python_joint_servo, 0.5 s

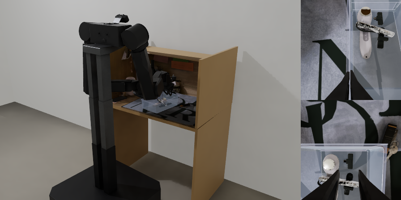R joints -17 3 27 -81 -9 -31 73, 569 -113 91, 37 -1 -93, -8 -100 -2, 32. L joints -6 2 -45 92 -6 41 -51, 418 -9 73, 62 -4 -79, -7 -100 -1, 1. Torso joints 17. Base. Camera -1096 -1336 795, 72 61 -34, 65 -76 0
right.servo_j([-0.290, 0.059, 0.472, -1.420, -0.158, -0.534, 1.271])
right.gripper.move(0.032)
left.servo_j([-0.108, 0.037, -0.789, 1.610, -0.101, 0.714, -0.894])
left.gripper.move(0.001)
torso.move(0.017)
base.move(0.000, 0.000, 0.000)

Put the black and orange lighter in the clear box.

right.servo_j([-0.445, 0.105, 0.336, -1.250, -0.218, -0.559, 1.242])
right.gripper.move(0.042)
left.gripper.move(0.000)
